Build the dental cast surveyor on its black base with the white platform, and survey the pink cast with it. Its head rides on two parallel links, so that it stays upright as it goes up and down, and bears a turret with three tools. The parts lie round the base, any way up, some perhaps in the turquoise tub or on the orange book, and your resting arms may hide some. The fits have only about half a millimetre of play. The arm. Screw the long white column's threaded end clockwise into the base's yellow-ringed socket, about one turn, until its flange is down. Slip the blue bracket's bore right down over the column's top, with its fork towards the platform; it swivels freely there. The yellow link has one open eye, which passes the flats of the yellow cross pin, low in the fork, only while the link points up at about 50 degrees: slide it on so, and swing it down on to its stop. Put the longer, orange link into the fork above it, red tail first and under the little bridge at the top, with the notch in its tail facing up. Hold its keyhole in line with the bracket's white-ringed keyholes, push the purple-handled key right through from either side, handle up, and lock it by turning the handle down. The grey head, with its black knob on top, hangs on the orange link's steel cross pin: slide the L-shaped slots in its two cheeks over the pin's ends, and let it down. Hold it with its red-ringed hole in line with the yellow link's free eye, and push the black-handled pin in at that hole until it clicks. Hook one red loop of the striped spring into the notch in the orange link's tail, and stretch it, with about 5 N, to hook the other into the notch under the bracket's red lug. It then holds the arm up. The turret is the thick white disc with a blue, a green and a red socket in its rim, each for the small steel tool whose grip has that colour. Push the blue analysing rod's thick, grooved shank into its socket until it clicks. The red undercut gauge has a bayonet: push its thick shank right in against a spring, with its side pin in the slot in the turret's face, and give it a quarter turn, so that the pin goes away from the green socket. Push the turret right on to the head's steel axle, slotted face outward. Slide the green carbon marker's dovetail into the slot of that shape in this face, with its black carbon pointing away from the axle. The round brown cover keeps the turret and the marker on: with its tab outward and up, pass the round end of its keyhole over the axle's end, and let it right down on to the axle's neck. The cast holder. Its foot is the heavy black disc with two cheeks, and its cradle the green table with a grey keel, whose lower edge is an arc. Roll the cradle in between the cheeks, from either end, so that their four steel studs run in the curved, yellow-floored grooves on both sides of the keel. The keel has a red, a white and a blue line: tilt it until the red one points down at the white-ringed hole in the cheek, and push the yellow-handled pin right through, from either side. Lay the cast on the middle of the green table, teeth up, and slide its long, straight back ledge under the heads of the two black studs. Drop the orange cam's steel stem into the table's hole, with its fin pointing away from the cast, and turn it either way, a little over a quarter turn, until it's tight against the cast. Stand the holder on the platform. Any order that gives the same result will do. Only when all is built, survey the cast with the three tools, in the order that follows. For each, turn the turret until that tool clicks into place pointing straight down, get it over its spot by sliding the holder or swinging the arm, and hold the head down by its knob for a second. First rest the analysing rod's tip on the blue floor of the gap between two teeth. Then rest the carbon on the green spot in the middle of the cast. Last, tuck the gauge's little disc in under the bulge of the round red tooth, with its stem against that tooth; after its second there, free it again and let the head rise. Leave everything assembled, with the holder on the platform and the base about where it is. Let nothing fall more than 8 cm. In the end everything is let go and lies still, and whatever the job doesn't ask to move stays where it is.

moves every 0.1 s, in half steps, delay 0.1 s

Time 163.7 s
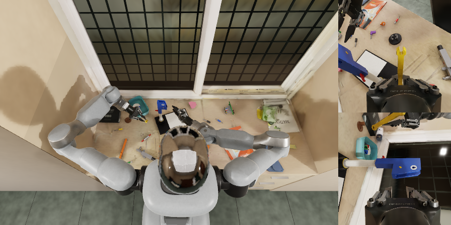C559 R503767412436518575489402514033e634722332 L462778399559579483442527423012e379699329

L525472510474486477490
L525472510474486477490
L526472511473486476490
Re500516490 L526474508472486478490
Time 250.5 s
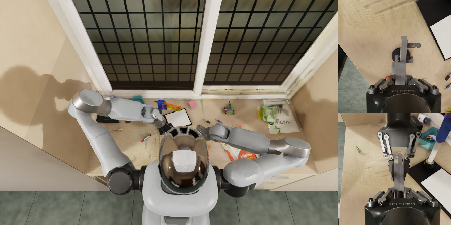C559 R513787369433572521527498596022e644711318 L511788370554583491527493596027e410661356

hold
hold
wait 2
L488482504
L475464504
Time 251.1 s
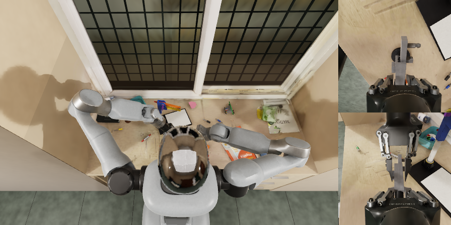C559 R513787369434572521527498596022e644711318 L511788370554584491526493596032e410661356

L468454507
L469456505
L482474505
L492492501
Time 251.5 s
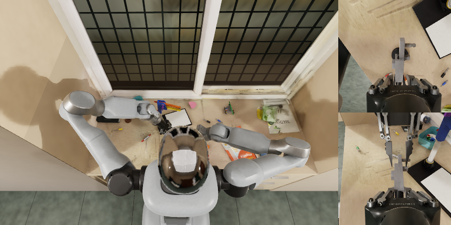C559 R513787369433572521527498596022e644711318 L506779372554584492527492596032e405656349

L496502495
hold
hold
hold
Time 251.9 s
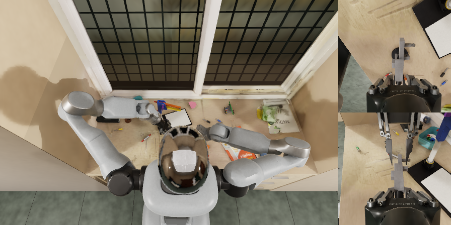C559 R513787369433572521527498596022e644711318 L506778371554584491527493596032e405655348

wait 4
L502480518497498500500
L505462535496494499500
R506490512508500499490 L510446556497486498500
R512482525516500499490 L509444553494482498500
R513478526517500500490 L507446549494482498500
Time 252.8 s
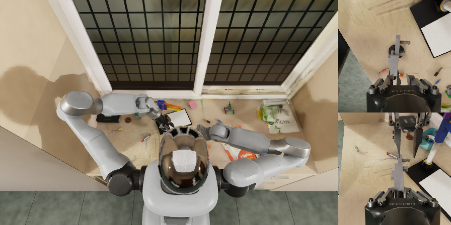C559 R514787369434572522527495596022e644711318 L506772376555583491522497598032e404653347

R516478526526502498490e513478482 L508446552490476498500
R519478525536502498490e513480475 L508442552485470497500
R511488508521500498490 L505462538494480498500
R511492505520500499490 L506468533494478498500
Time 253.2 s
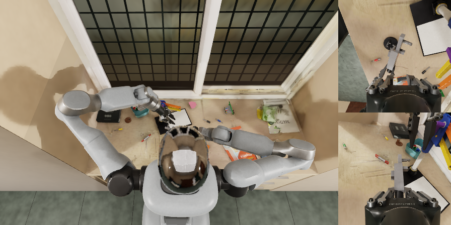C559 R517782376434566537527475593022e647708314 L508760386557582494503505600032e404650345

R513486516533502498490 L506464533485470497500
R516488511536502498490 L507458546485466494500
R513490506536500498490 L506464548486464495500
R515490510537500499490 L505472542485464497500
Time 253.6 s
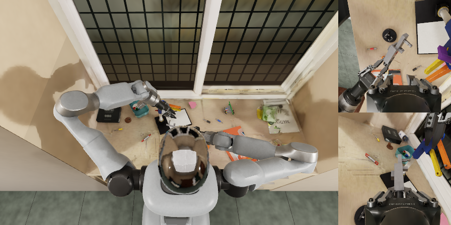C559 R519779380435556552527453584022e648707310 L510753393560580498482516597032e403650344

R516492509536500498490 L506474541485466497500
R516494509536500498490 L505478542485464497500
R516496511536498498490 L506482543485464497500
R516498511536498498490 L506486543485466497500e521480505
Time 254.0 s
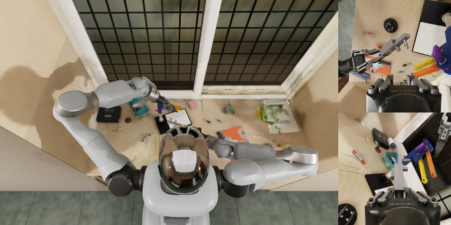C559 R521776382435539565526430567022e649708307 L511749401562578504458528586032e403649344

R520498514537500496490e499520487 L506490548485466497500e530474509
R515500510536498498490e497524491 L505492559485466497500
R514498512536498498490 L505494567485466497500
R515498513537496496490 L506490568490476498500
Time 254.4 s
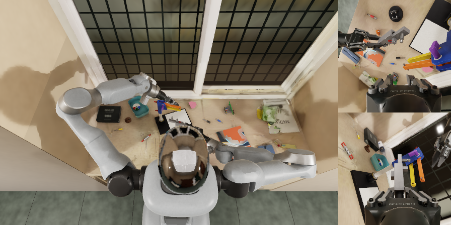C559 R523775384434522572524416548022e648712305 L513746409563577510441539571032e407647345

R514498512536496498490 L510484566496486499500e550480523
R515498513537496496490 L506488543497492500500e545474512
R511498512537494496490 L500494522
R512498514537494496490 L498498506
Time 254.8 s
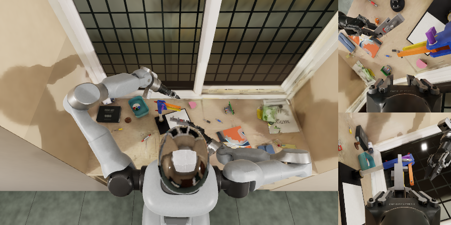C559 R525773387431500572521404520022e646716308 L514744421562577513433543561032e415644349

R514498515538494495490
R514498515536494494490e488530506 Le519480497
R512498514536494494490e487530505 Le524476497
R514496515538494495490
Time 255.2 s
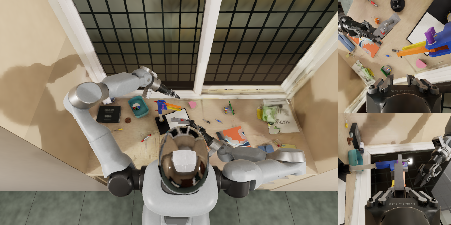C559 R527772390427483566517402494022e644721311 L514744421562577513433543560032e417643349

R513496516536492494490
R513496516537492492490
R513492516537492492490 Le518484498
R512494518536492491490 Le521482498
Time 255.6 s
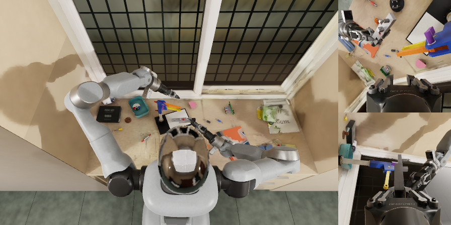C559 R529771392422471556515405472022e641725314 L514744421562578513433543561032e418641349

R512492518537490489490
R512492518537490489490
R513492519537490489490e484518516
R510492517536490486490e486516512 Le516488499
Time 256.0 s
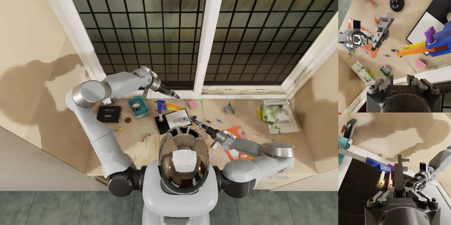C559 R531769394415464538512416447022e638728319 L514744421562578513433543561032e421639349

R513492519536492486490 Le519484497
R513490516535490485490
R510490517533490484490
R510490517534490482490
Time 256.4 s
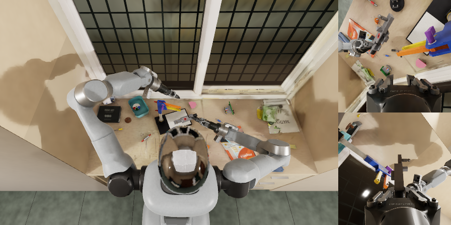C559 R532769397409465524510429430022e635729323 L514744421562578513433543561032e423637348

R509490516534488480490
R507488517532490479490 Le514490498
R507488517530490477490e502486511 Le517488497
R506490512529490476490e504484508
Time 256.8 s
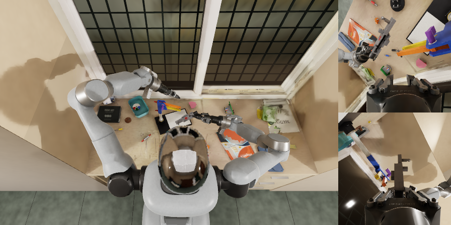C559 R534767400403477506507448415022e634725328 L514744421562577513433543561032e425636348

R509484519530492477490
R510486517530492475490
R510488517527494472490
R508488513525494471490
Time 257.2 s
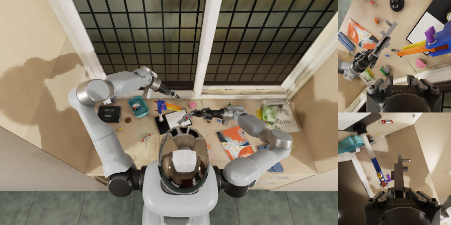C559 R536766403400495496506465406022e635720331 L514744421562578513433543561032e426636348

R504486512523496470490 Le514490498
R504486512520498468490 Le516490499
R503486509518498467490
R501484508518500467490
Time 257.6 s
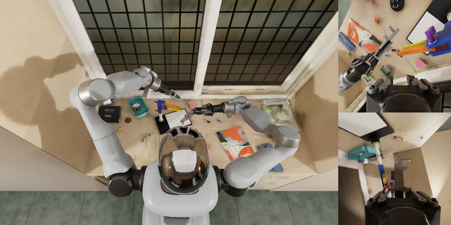C559 R537765406402517494502478403022e638712331 L514744421562578513433543561032e427635348

R499484509518500467490
R497484508515502464490
R494484508514504466490
R493484507511508466490
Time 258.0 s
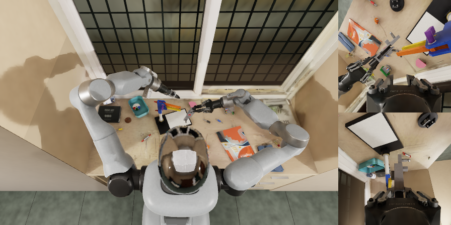C559 R538764409411546499496490401022e641702329 L514744421562578513433543561032e428635348

R490486508510512465490
R475484507508512467490
R464484506506510470490e490488518
R470490501505504482490e490498518
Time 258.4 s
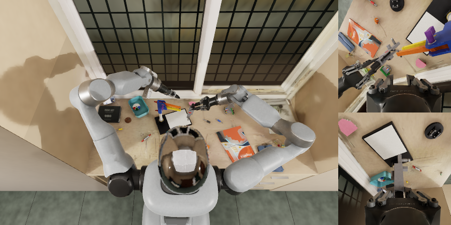C559 R537762412426567510485498401022e642696328 L514744421562578513433543561032e428635348

R470490498
R479498502
R476498503
R480498501
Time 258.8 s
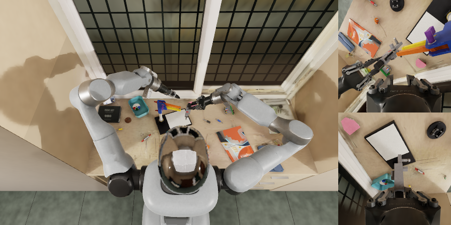C559 R533761413430570512484501401022e640696331 L514744421562578513433543561032e428635348

R484498501
R484498501
R484498501
R484498501
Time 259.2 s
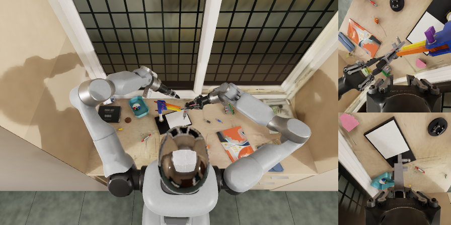C559 R530760413430570512484501401022e639696333 L514744421562578513433543561032e428635348

R490498500 Le508494499
R496498499 Le508494499
hold
hold
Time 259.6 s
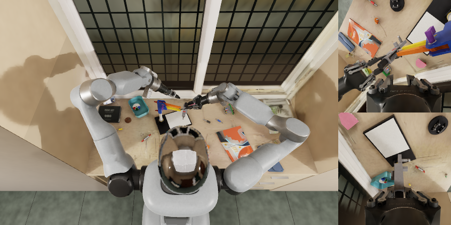C559 R528760413430570512484501401022e638696335 L514744421562578513433543561032e429634348

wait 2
R494502501498500499490
R491502503
R489500505
R491500506500498497490
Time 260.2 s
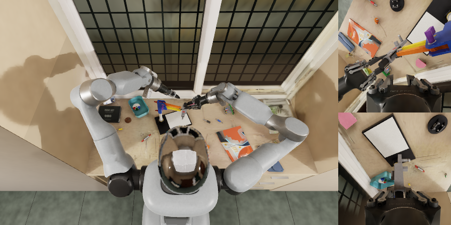C559 R527760413430570511484500401022e638697335 L514744421562578513433543561032e429634348

R491502506
R491502503
hold
hold
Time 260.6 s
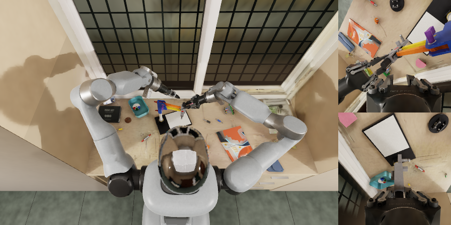C559 R525760414430571511485500401022e636696337 L514744421562578513433543561032e429634348

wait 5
R499500502
R497500500
R494500501
R493498500
R493498500
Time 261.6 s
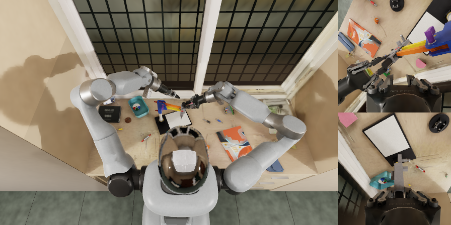C559 R524761414431571511485500401022e636696338 L514744421562578513433543561032e429634348

R494498501
R494498501
R494498501e495486507
R494498501e495486507
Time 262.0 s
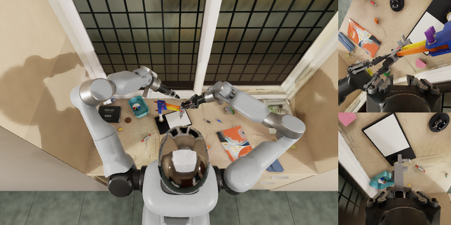C559 R523761414431571511485500401022e635696339 L514744421562578513433543561032e429634348

hold
hold
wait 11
R497498500500498500490
R494498501
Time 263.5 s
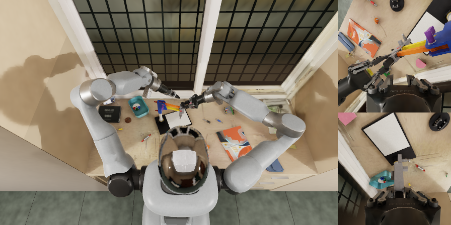C559 R523760414431571511485500401022e635695339 L514744421562578513433543561032e429634348

R493500500
R494502498
R496502499
R493500500
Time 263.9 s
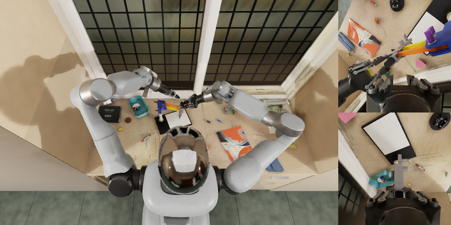C559 R521760415431571510486500401022e634695340 L514744421562578513433543561032e429634348

R493500500
R493500500
R494500501e495486507
R493500500e494484508
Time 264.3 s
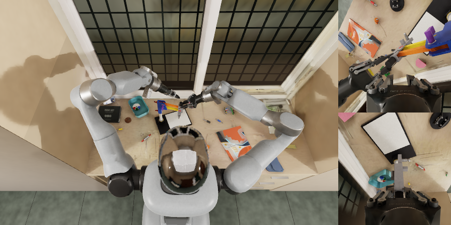C559 R520760415430571510486500401022e634694341 L514744421562578513433543561032e429634348

hold
hold
hold
hold
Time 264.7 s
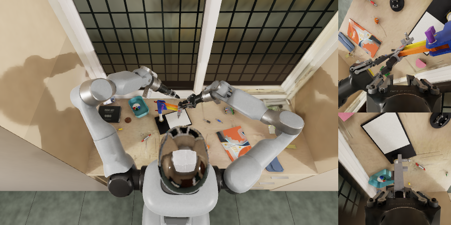C559 R520760415431571510486500401022e633693342 L514744421562578513433543561032e429634348

R500504500
R500508500
R500510500
R500512500500500497490
R500512500
R501512498
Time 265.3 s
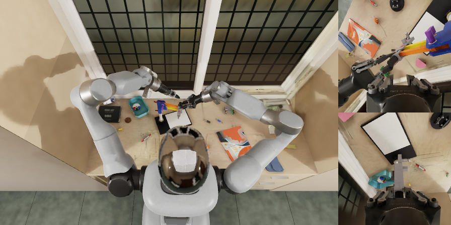C559 R519762415431572510486500401022e633693342 L514744421562578513433543561032e429634348

R501508498
R501504498e497492505
Re497492505
hold
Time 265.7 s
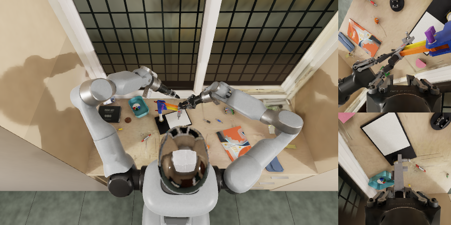C559 R520763415431572510486500401022e633692342 L514744421562578513433543561032e429634348

hold
hold
R501502513498488499490
R501502523498478499490
R502500536500478500490
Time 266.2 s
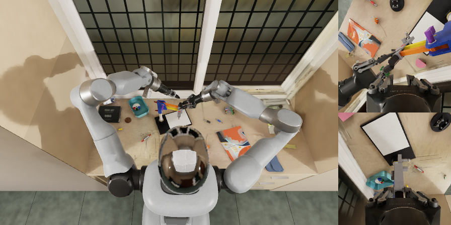C559 R520763416431572506492500400022e631692344 L514744421562578513433543561032e429634348

R503502534500478500490
R500502532500480500490
R501502527500484500490
R500502522500486500490
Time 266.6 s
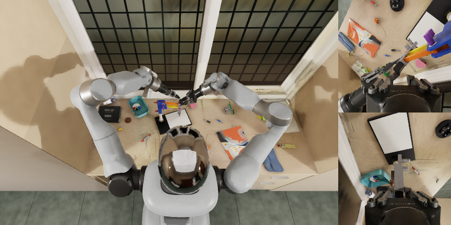C559 R519763422431572496506500400022e624691351 L514744421562578513433543561032e429634348

R501502513498492499490
R499502512498494499490
R500502510500492500490
R498502513500490500490
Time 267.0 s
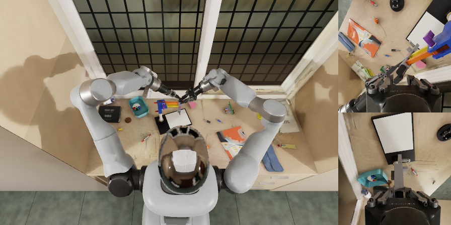C559 R519763425431572490514500401022e619690355 L514744421562578513433543561032e429634348

R499504512500490500490
R498504513500492500490
R500502507
hold
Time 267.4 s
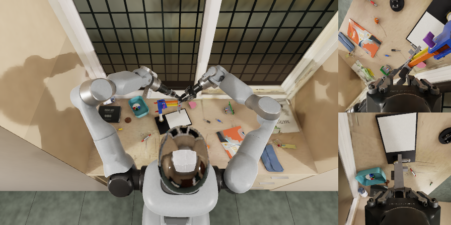C559 R518763428432572486521501402022e615691359 L514744421562578513433543561032e429634348

hold
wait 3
R501502498498500499514
R501502498498500499509
R500500500500500500507
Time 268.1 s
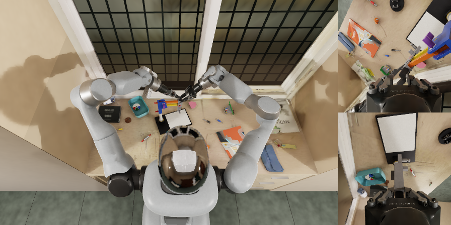C559 R518763428432572485521500402026e614691359 L514744421562578513433543561032e429634348

hold
hold
hold
hold
hold
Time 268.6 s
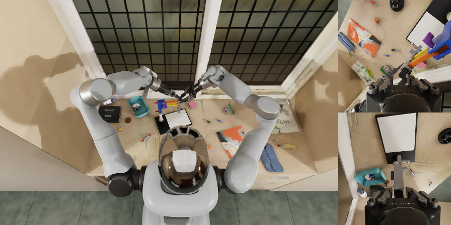C559 R518763427432572485521500402030e614691359 L514744421562578513433543561032e429634348

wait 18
R521480505
R542458510
R557446516501506508500
R559448514502510518500
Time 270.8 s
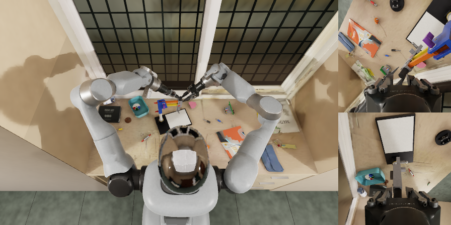C559 R523758428431571485521500402030e617690357 L514744421562578513433543561032e429634348

R553472505501514527500
R540488499502518533500
R533502494500520534500
R530504492500518534500
